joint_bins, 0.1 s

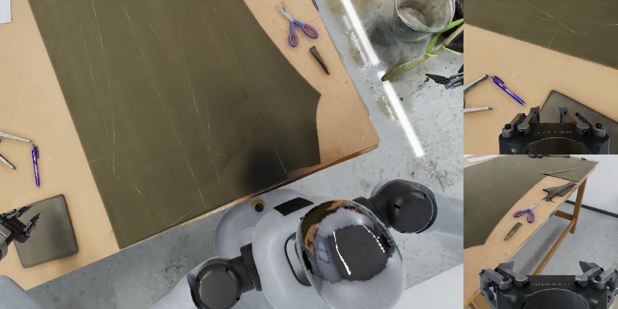R joints -130 35 109 92 39 -22 -76, 309 -576 182, 70 41 -58, 52 -86 1, 102. L joints 153 -16 -121 -77 -20 -4 81, 353 651 127, 39 -25 -88, -86 -43 -26, 27. Camera 117 140 1267, 15 -6 -99, -38 -92 0

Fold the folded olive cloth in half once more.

128 128 128 128 128 128 128 255 130 132 128 128 139 122 125 65
